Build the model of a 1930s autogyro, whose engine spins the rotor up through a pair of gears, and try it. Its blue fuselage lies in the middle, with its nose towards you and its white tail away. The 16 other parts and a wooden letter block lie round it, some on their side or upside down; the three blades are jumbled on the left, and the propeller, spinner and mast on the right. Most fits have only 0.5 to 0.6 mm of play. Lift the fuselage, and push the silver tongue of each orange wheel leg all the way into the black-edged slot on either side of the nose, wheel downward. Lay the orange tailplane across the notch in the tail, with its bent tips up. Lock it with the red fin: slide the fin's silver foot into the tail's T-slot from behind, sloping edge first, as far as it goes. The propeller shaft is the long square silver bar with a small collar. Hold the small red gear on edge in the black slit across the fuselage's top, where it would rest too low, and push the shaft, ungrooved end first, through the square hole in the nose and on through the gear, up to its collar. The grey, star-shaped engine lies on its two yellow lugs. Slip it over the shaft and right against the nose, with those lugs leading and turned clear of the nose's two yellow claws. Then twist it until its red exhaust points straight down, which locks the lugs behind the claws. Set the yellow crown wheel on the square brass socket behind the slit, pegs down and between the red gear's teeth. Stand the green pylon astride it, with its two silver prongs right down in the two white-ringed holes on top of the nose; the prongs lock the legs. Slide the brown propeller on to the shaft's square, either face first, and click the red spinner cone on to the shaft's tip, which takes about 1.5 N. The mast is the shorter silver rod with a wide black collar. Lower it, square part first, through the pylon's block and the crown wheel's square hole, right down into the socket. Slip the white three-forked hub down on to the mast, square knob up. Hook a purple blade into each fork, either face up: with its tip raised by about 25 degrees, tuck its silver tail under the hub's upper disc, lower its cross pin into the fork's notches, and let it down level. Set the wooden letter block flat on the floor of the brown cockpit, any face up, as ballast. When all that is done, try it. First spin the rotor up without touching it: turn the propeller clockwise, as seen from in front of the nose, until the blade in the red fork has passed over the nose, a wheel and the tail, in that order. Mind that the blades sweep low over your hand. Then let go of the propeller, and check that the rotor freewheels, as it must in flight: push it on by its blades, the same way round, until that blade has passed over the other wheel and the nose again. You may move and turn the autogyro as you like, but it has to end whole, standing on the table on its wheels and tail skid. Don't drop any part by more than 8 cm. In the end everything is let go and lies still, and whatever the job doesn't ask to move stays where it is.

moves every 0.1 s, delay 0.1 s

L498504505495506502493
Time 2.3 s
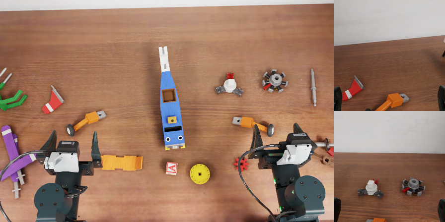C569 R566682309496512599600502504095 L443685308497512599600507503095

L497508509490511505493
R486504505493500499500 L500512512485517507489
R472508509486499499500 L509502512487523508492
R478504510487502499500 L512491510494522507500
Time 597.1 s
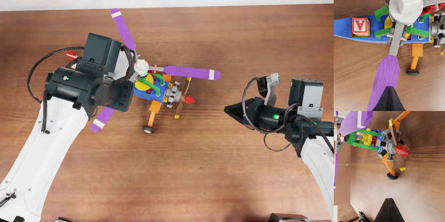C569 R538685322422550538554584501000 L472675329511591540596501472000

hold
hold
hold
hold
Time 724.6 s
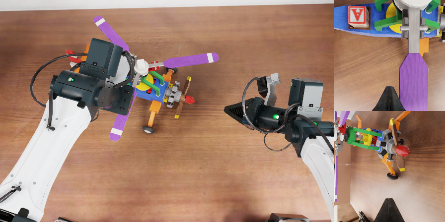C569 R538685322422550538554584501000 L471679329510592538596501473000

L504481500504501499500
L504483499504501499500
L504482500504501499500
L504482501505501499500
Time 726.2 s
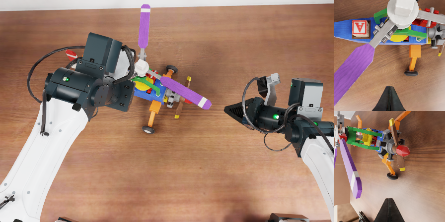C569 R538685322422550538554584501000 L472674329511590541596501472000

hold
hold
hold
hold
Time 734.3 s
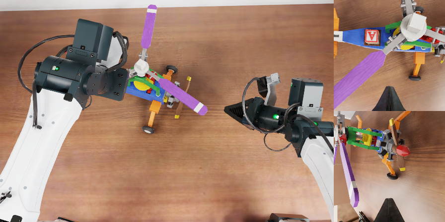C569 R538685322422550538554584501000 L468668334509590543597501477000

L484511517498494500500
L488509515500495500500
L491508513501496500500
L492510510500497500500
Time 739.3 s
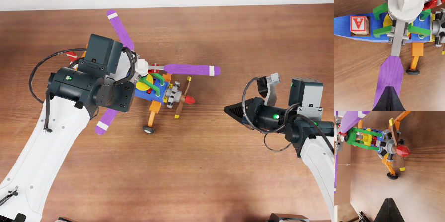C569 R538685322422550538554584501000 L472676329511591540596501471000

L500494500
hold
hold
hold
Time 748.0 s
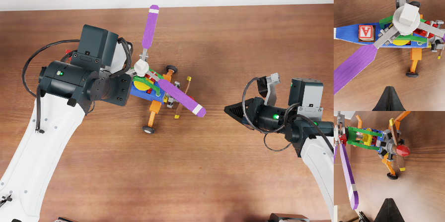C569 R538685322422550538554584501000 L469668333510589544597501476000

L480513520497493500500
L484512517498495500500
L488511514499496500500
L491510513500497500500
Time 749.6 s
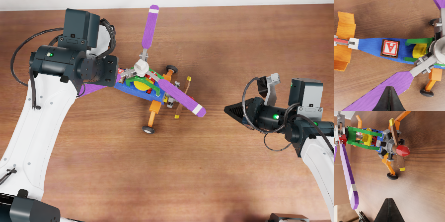C569 R538685322422550538554584501000 L462673342506590544599501485000

L498509499
L499503500
hold
hold
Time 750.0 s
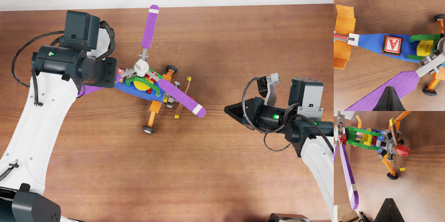C569 R538685322422550538554584501000 L461675342505590542599501486000

hold
L498490510
L497480520500498500500
L497491524
L499506522504499499500
L499519512503499500500
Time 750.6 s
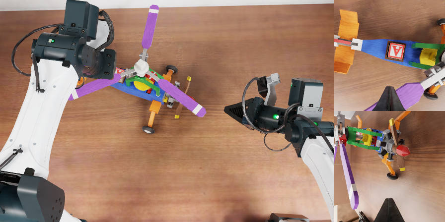C569 R538685322422550538554584501000 L460675347504591541599501488000

L499528503
L500528494
L500523490
L503511480500502500500
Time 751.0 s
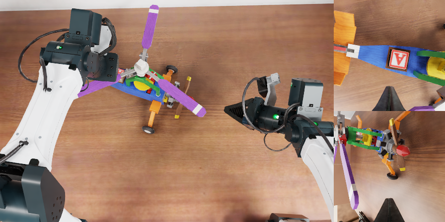C569 R538685322422550538554584501000 L460684349504591542599501488000

L506498473501503500500
L511486469504505499500
L517482469506507499500
L521485472505508499500
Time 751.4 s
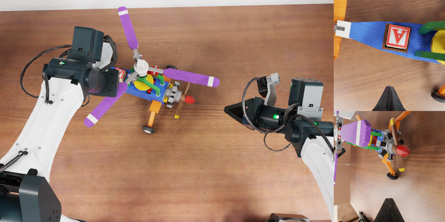C569 R538685322422550538554584501000 L460689340504592539599501486000

L521488477503508499500
L519491482503507499500
L518491485503507500500
L518490486503507499500
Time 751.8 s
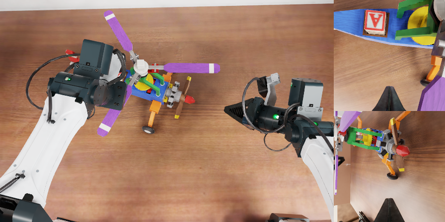C569 R538685322422550538554584501000 L466688333507592540598501479000

L517489488503506499500
L514479490503505499500
L511470492503504499500
L508458495504503499500
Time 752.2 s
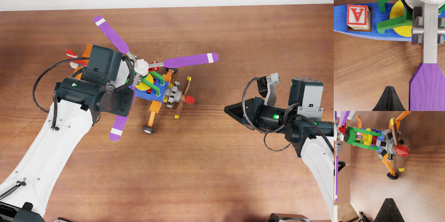C569 R538685322422550538554584501000 L470688329509592537597501474000

L508445503507502498500
L507454505508502498500
L506468504507501498500
L504480501505501499500
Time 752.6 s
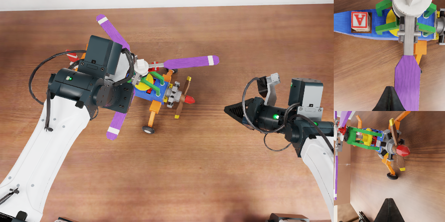C569 R538685322422550538554584501000 L471679329510592538596501473000

L504482500504501499500
L505482501505501498500
L505482501505501498500
L504484501504501499500
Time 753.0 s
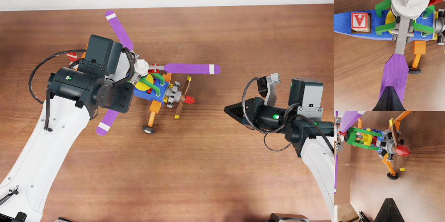C569 R538685322422550538554584501000 L471678328510592538596501472000

L502488501503501499500
L501494500
hold
hold
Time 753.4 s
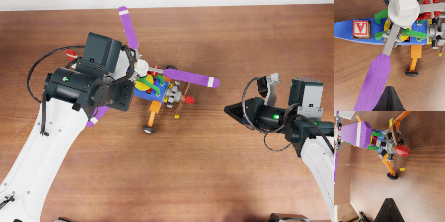C569 R538685322422550538554584501000 L472674329511590541596501472000

hold
hold
hold
hold
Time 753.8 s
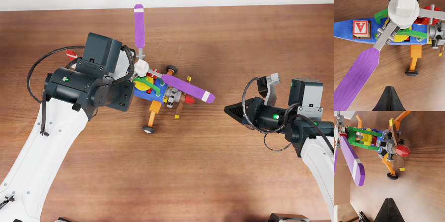C569 R538685322422550538554584501000 L472674329511590541596501472000

hold
hold
hold
hold
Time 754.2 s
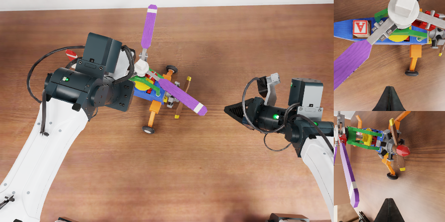C569 R538685322422550538554584501000 L472674329511590541596501472000

hold
hold
hold
hold
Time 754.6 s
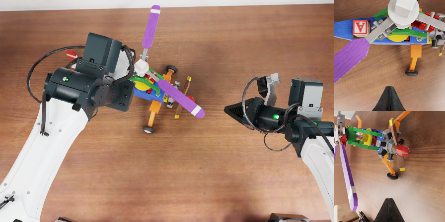C569 R538685322422550538554584501000 L472674329511590541596501472000

L492490509500497500500
L484479517500494500500
L481485526501492500500
L480502527500492500500
L482515522497493501500
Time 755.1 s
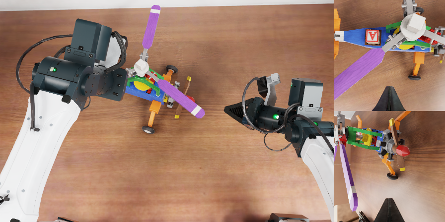C569 R538685322422550538554584501000 L468667333510589544597501477000

L485514519498494500500
L489512517499496500500
L491512514500496500500
L493513513
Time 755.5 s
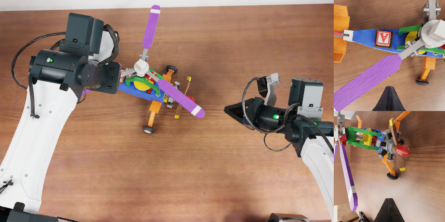C569 R538685322422550538554584501000 L464670337507590543598501482000

L493515511498497500500
L493518509497497500500
L493519509497497500500
L493519508497497500500
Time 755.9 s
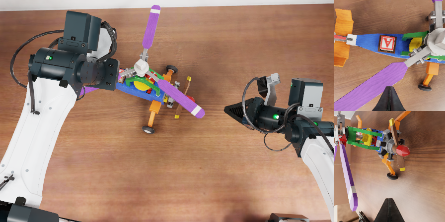C569 R538685322422550538554584501000 L463671340507589545599501484000

L494519505497498501500
L496519503496498501500
L496519501495498501500
L496519501495499500500
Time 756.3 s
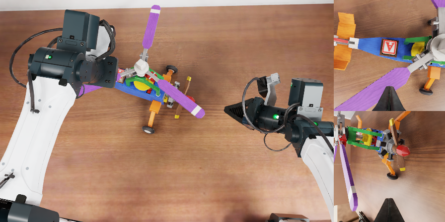C569 R538685322422550538554584501000 L462671341506589546599501484000

L496519501495499500500
L496518501495498501500
L498516500496499501500
L499509500
L499503500
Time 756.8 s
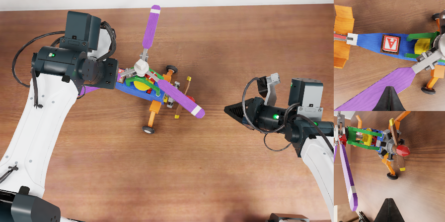C569 R538685322422550538554584501000 L462675341505591542599501485000

hold
hold
L497490512500498500500
L495479523
L495492527502497499500
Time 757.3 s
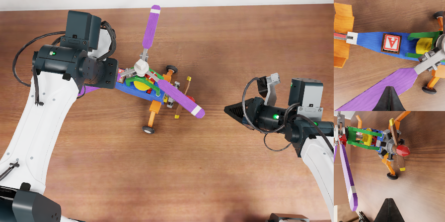C569 R538685322422550538554584501000 L461675343504592539599501486000

L497507525504498499500
L499520513
L499530503
L500529494
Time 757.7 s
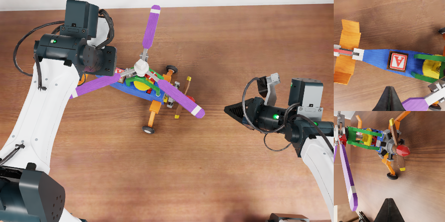C569 R538685322422550538554584501000 L460679350504590544599501488000

L501524490
L503513480499501500500
L506500472501503500500
L511488467503505499500
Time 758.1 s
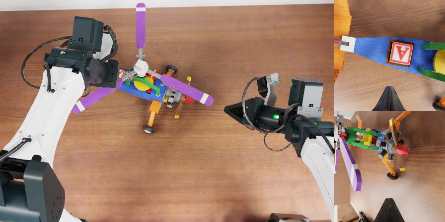C569 R538685322422550538554584501000 L459689346503592539599501488000

L517482468505506499500
L522485472505508499500
L522489476504508499500
L519491481503507499500
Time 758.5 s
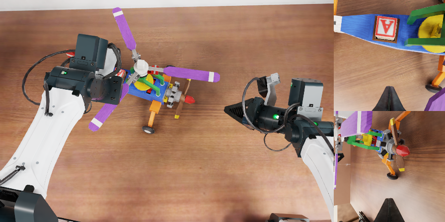C569 R538685322422550538554584501000 L463688336506592540598501482000

L518491485503506499500
L518490487503506499500
L518489488503506499500
L515480490503505499500
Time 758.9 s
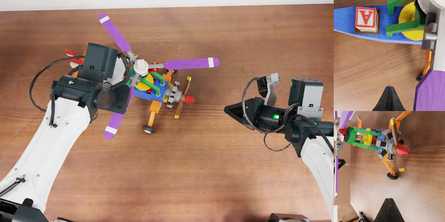C569 R538685322422550538554584501000 L469688331509591539597501475000

L512471491503504499500
L508459494503503499500
L507446502506502498500
L507454505507501497500
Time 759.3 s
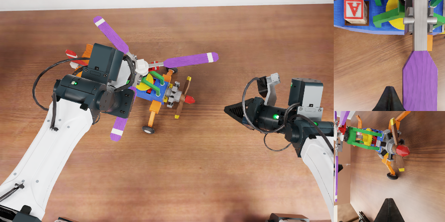C569 R538685322422550538554584501000 L470682328509593536596501473000

L506469504507501498500
L505481500504501499500
L505483499504501499500
L505482500504501498500
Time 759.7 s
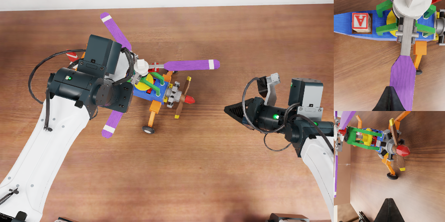C569 R538685322422550538554584501000 L471679329510592538596501473000

L505482501504501498500
L504485500504501498500
L502489500503501499500
L501494499
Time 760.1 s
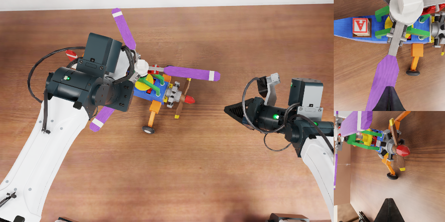C569 R538685322422550538554584501000 L472675329511591541596501472000

L500498500
hold
hold
hold
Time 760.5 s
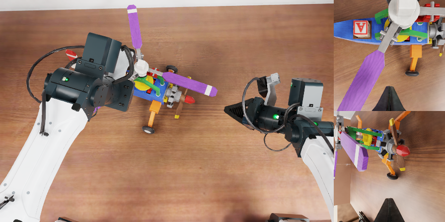C569 R538685322422550538554584501000 L472674329511590541596501472000

hold
hold
hold
hold
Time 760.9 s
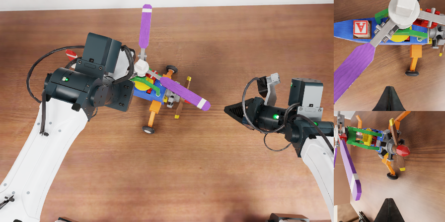C569 R538685322422550538554584501000 L472674329511590541596501472000

hold
hold
hold
hold
